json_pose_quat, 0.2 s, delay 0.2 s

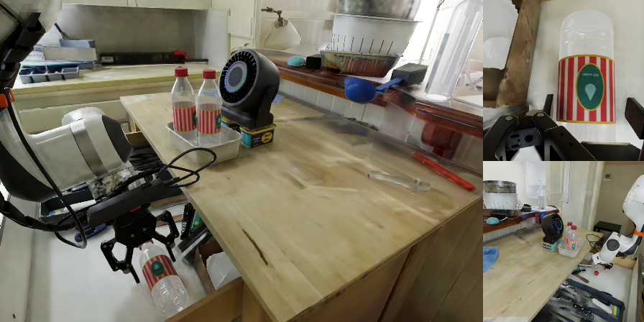R 367 -246 -159, 5 -52 -85, -96 21 -19, 74. Camera 192 -631 312, 65 59 -47, 69 -72 4
{"arm": {"position": [0.367, -0.246, -0.159], "rotation": [0.145, 0.582, -0.766, 0.233], "gripper": 0.074}}

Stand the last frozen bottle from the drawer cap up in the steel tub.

{"arm": {"position": [0.369, -0.252, -0.173], "rotation": [0.144, 0.582, -0.766, 0.231]}}
